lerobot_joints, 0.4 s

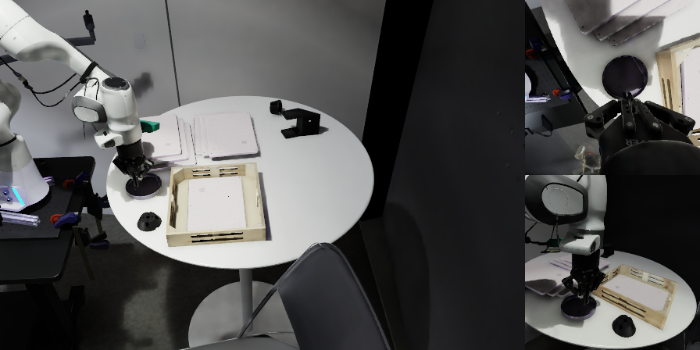R joints 2 -6 -16 -146 -3 140 93, 437 -115 58, 1 -2 -100, 97 -25 1, 7. Camera 828 -1202 1006, 0 76 -65, 100 0 0
{"j1.pos": 1.5, "j2.pos": -5.9, "j3.pos": -15.9, "j4.pos": -145.5, "j5.pos": -3.4, "j6.pos": 140.4, "j7.pos": 92.8, "grip.pos": 8}

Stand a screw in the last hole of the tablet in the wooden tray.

{"j1.pos": 1.6, "j2.pos": -7.4, "j3.pos": -16.2, "j4.pos": -147.5, "j5.pos": -2.9, "j6.pos": 140.2, "j7.pos": 91.7, "grip.pos": 9}
